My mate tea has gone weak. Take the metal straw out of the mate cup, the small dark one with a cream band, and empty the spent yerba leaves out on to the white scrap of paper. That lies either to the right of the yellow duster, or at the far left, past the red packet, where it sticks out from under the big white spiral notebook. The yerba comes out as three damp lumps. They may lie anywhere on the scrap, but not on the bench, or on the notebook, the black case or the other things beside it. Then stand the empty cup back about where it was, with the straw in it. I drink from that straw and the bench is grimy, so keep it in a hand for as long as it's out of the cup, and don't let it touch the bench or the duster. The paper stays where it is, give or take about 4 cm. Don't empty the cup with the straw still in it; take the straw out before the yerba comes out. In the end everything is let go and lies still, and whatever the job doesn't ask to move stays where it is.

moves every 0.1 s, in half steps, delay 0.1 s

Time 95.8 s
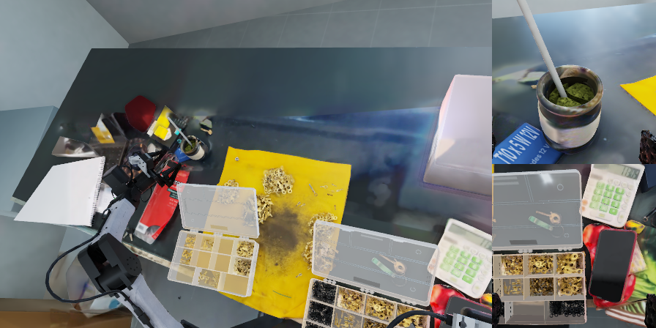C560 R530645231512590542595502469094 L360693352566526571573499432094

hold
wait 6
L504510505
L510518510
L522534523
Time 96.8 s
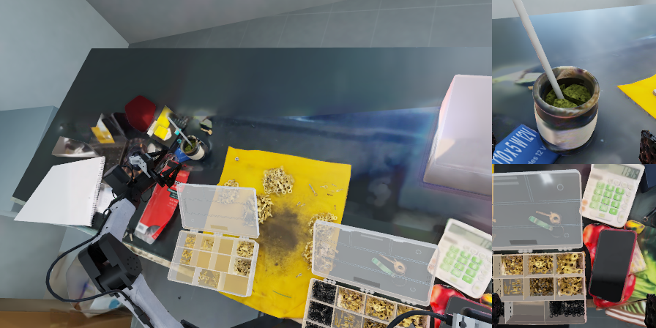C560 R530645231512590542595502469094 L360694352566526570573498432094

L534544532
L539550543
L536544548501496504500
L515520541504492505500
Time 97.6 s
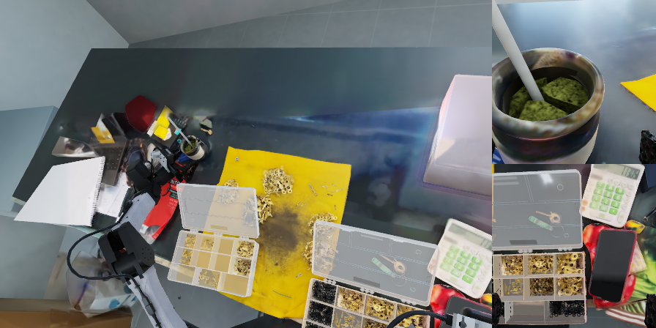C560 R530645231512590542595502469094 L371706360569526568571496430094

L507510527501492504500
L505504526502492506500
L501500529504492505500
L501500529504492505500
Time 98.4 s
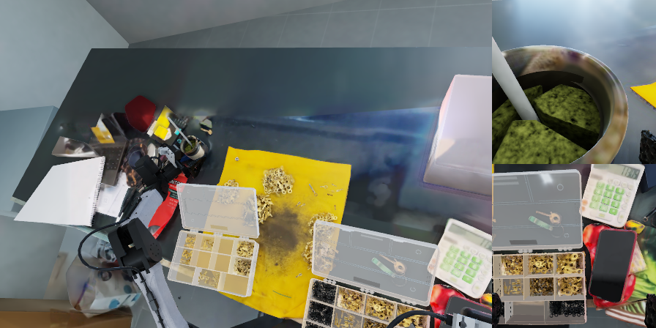C560 R530645231512590542595502469094 L375709365569526568571496430094

L496496518501492504492
L492498513501492504495
L491498514501492504500
L489498513501492504500
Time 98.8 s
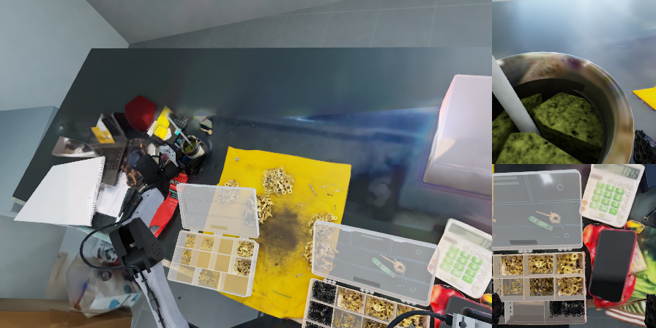C560 R530645231512590542595502469094 L375709365569526568571496430086

L491498512501492504500
L493498510502494503460
L496498508502496503460
L499496506501498502460
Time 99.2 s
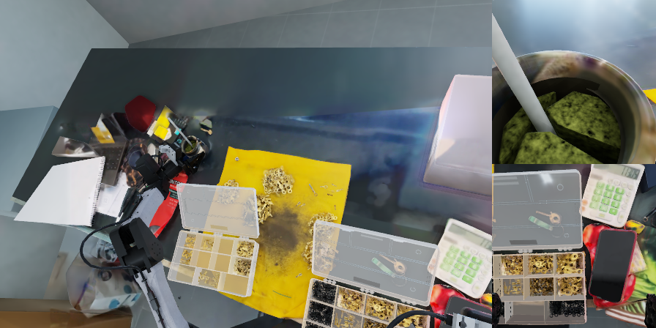C560 R530645231512590542595502469094 L374709366566527570573497432071

L498496504501500502460
L500496503503500500460
hold
hold
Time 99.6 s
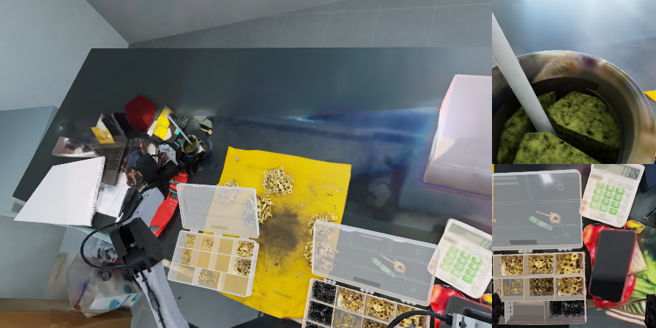C560 R530645231512590542595502469094 L374709367566527570574497432071

hold
hold
hold
hold
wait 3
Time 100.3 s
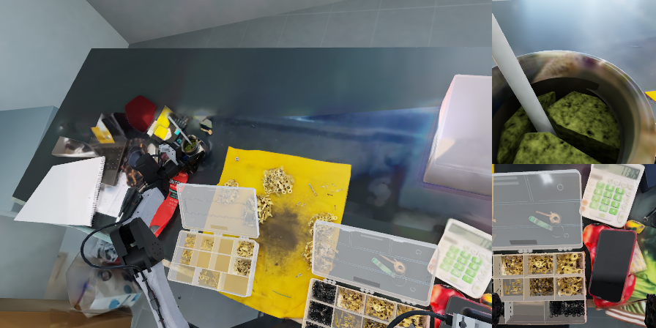C560 R530645231512590542595502469094 L374709367565527571574498432071

hold
hold
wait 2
R491500504503498500500 L502490496
R483500510 L504482495
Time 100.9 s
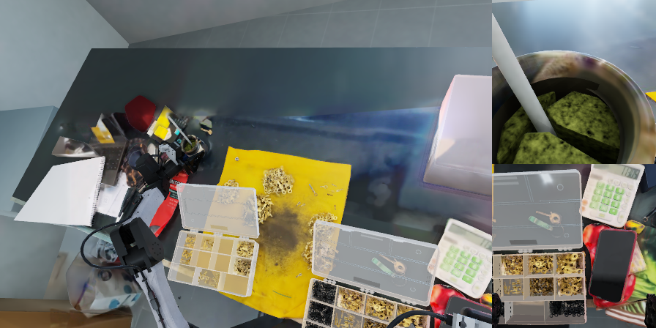C560 R530644231512590542595502469094 L374709367565527571574498432071

R465500521507494500500 L506462495500502500490
R452500526510492500500 L511446492500504500490
R443498530514492499494 L519422486498508501490
R438490533519494499494 L526398481498512501490
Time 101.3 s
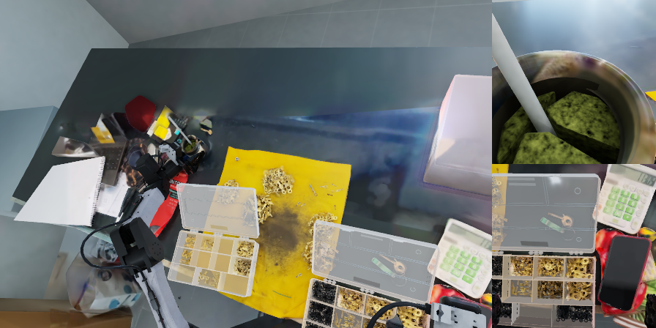C560 R522646236507589545597504477092 L375709366566527570574497432071

R436488537522494499493 L537374475501516502490
R438488538523496501500 L543356471506520501490
R442488540523498501495 L549354462508524501490
R444488542523498501500 L554364452507526500490
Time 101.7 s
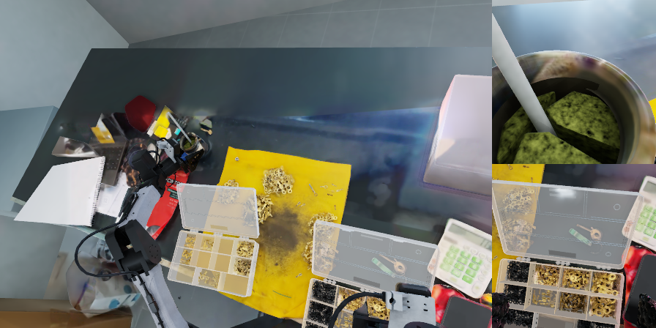C560 R510646241502585552599506486084 L379698365569528566570497429071

R444484542524498502500 L560382443504526499490
R445484543524498502500 L564394438502526499490
R446482542524498502494 L565400433500526497490
R445482543525496504494 L567400429502526499490
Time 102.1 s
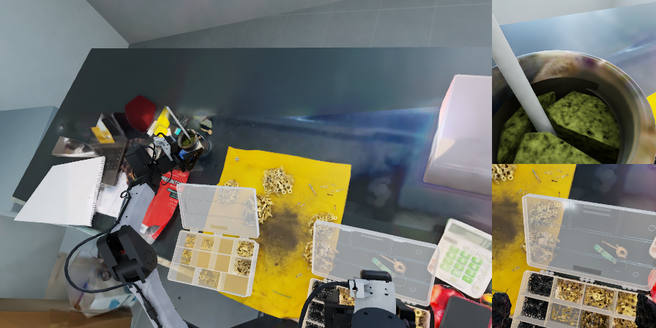C560 R499647248497581558599509493080 L387688359575528560563497422071

R446482542525496504494 L566400424503526498490
R446482542524496505500 L566400421503526498490
R446480545525496507500 L565406417505526496490
R446482545523496508500 L566412414505526496490
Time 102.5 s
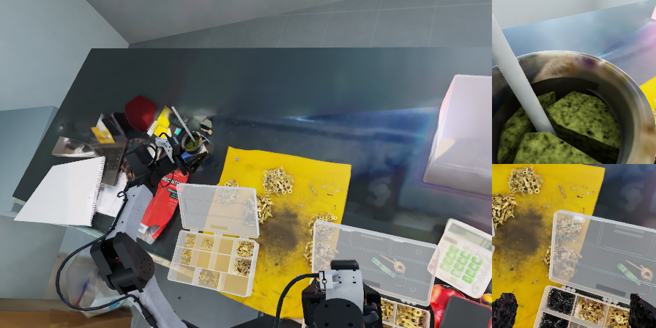C560 R489646253491576564599511501074 L396681351580529552555497417071

R446486548523496508495 L565418410503526498490
R444490549520496507495 L564420408503528498490
R445492550519496509494 L563424404502528496490
R446494552518496507500 L561428400504528495490
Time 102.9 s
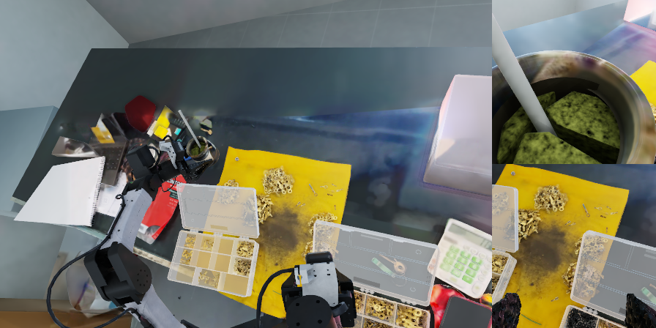C560 R479645258483570570599515509068 L405675341585529544546498411071

R447494549517496510500 L560434396501526494490
R445494550517494510500 L560438396502526493490
R444494549517494510495 L558440393502526493490
R443492547517494510495 L555442392502526493490
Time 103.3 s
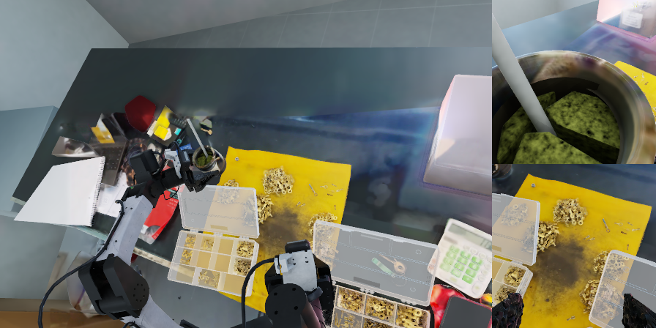C560 R470646264477565573597517515064 L414672329589530536538498407071

R442492546517492513495 L552446392501526492490
R443492544517492513500 L551450390500526493490
R443492544517492513500 L550458386498526491490
R442492543515492514500 L549460384498526491490
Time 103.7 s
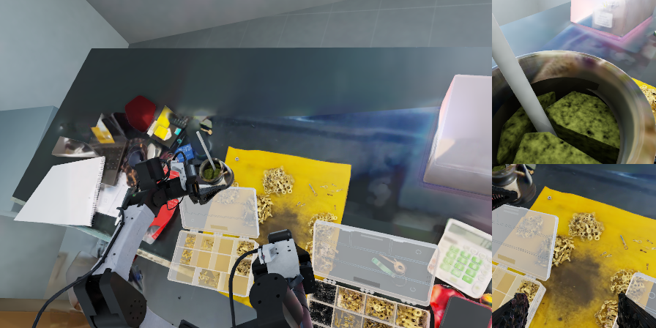C560 R462646270472560575596519521059 L421671317591530527528500404071

R441492541515490514500 L545466382498526491490
R440490540513490515500 L542468385498526491490
R440490537513488515494 L537474386497526490490
R441488534512488516494 L535480385497526490490
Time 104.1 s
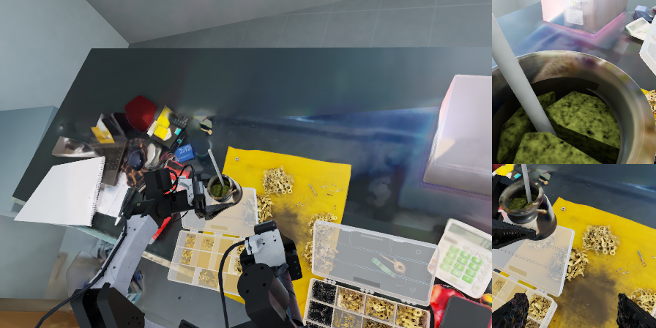C560 R455647275466555576594522526057 L427672305593531518518501402071

R445482530513488515495 L532488385496526488490
R449480528513490515500 L529492387496524488490
R459478522511492512500 L520482413496518488490
R465476521509494513500 L516484424496518488490
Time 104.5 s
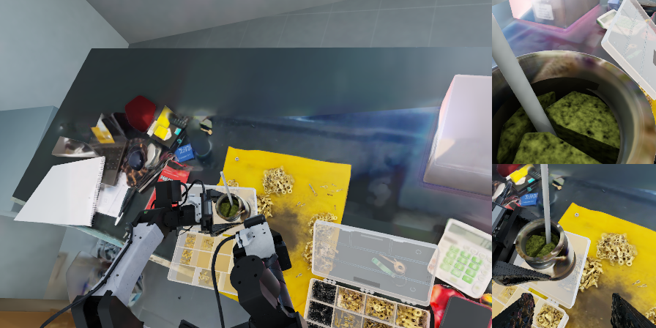C560 R449648278461552576592524531052 L431677292594532508508501400071

R470476517508494511500 L515484432498516487490
R470474517510494510500 L515490429492516486490
R473472515510494510500 L512486439489512486490
R475470513510494510500 L511482447489510486490
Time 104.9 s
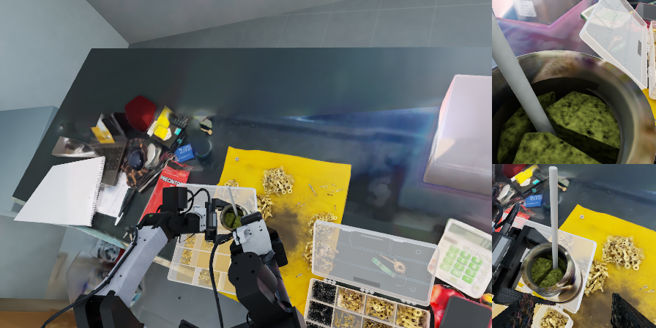C560 R447649279460551576591525532052 L432680287595532503502504400071

R477470512510496510500 L507484452489510486490
R477472512509496508500 L509488451485510486490
R477474512509496508500 L508490454485508486490
R479474513507496510500 L508492457481506487490
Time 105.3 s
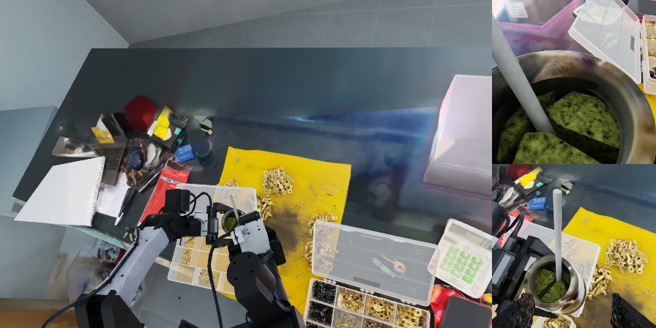C560 R446648279459550576591525533052 L432681285595532501499508400071

R479474513507496510500 L508496460479506485490
R478472514507496510500 L507496462479506485490
R478472514509496508500 L509500461478506487490
R479470513509496508500 L507492462478506487490
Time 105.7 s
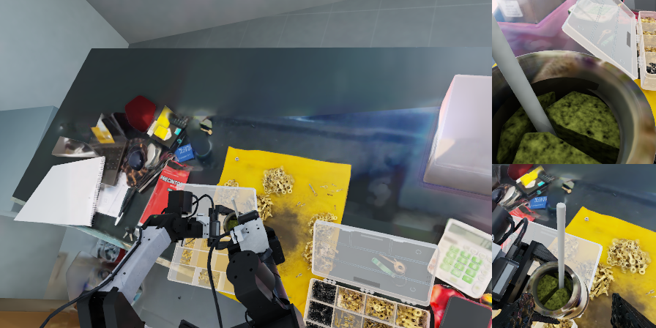C560 R445649280458550575591526533052 L433684284595532500497509400071

R481468511509498508500 L507486462478504487490
R481468511509498508500 L505480466478502487490
R483470510509498508500 L506478468478502487490
R483470510509498508500 L506478468478502487490
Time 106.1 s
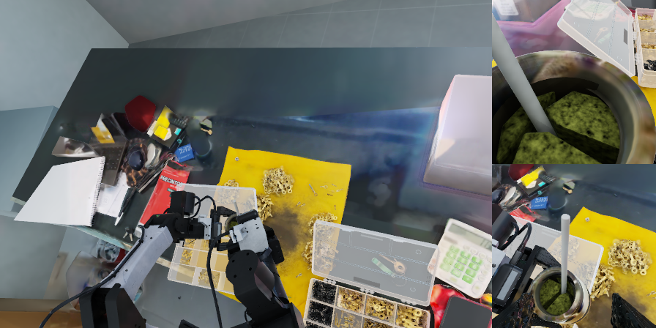C560 R445648280457550576590526534052 L433685284595532499496509400071

R486474508508498507500 L506478468478502487490
R489482506504498505500 L506480471478502487490
R495492504 L504484475480500490490
L502490479481500494490
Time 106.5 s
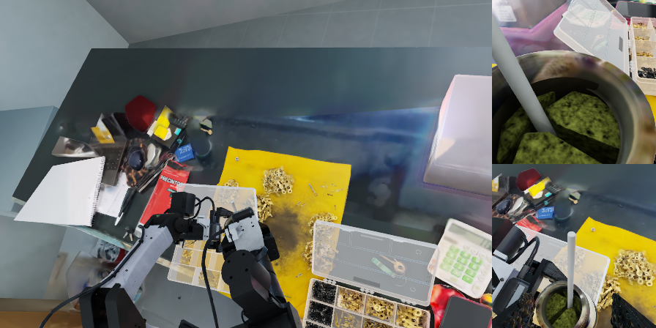C560 R443644281455545577589528535052 L433683282596528497495506400071

R502504499 L501494484486500498490
R502504499 L501498487487500499490
R502504499 L500500493493500500490
R502504499
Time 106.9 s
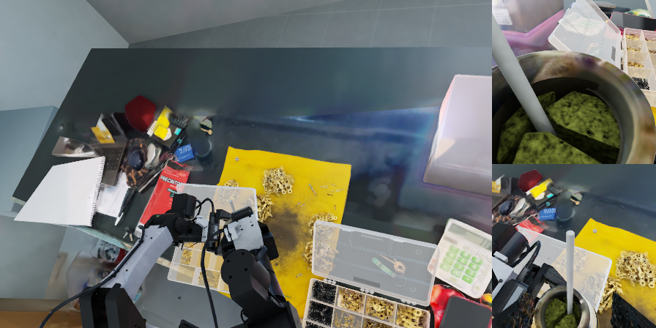C560 R443644281455545577589528536052 L434682280596526495495500400071

R502504499
R502504499
R502504499
R502504499
R502504499
R495508506500500500493
R489512516498500501493
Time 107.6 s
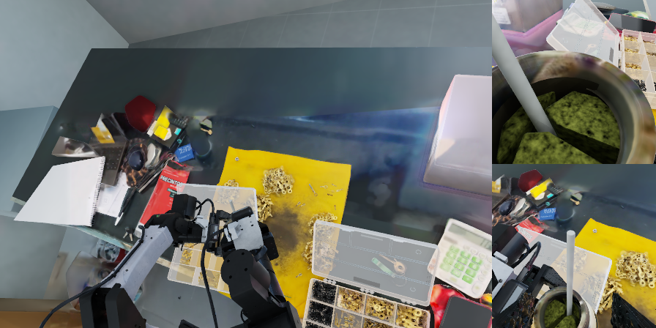C560 R443645281455546577589528536049 L434682279596526495495499400071

R475518531498500501487
R463516544500500503490
R458512551504500505490
R460510554504500505495
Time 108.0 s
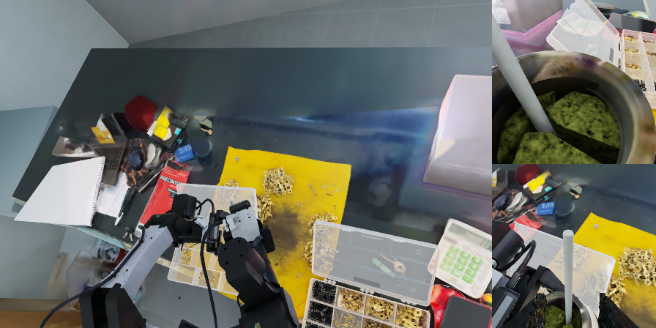C560 R438650287454549574589529535034 L434682279596526495495499400071

R468508551505502504500
R473504547508502504500
R479498535508502504500
R486494528507502502500
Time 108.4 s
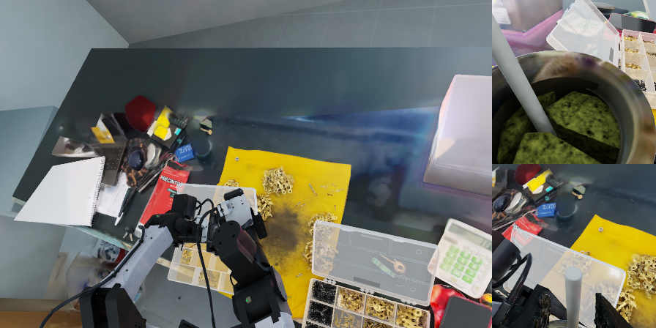C560 R434655294454549574589530535032 L434682279596526495495499400071

R491488519507502502469
R495484514507502502469
R496486508507502502489
R496486508507502502500
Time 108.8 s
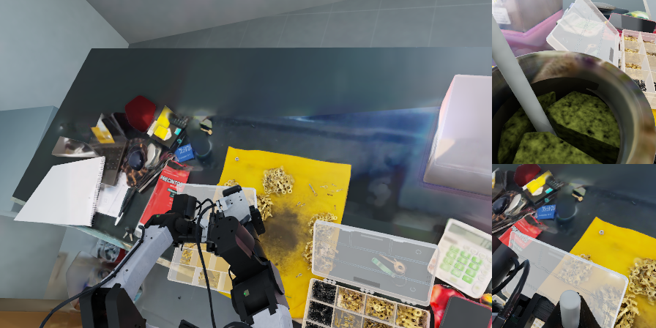C560 R433655295454549574589530535006 L434682279596526495495499400071

R496486508507502502500
R496486508507502502500
R498476511507502502496
R501466514505502504496
R505442521
R512420526505502504496
R518398531508502504496
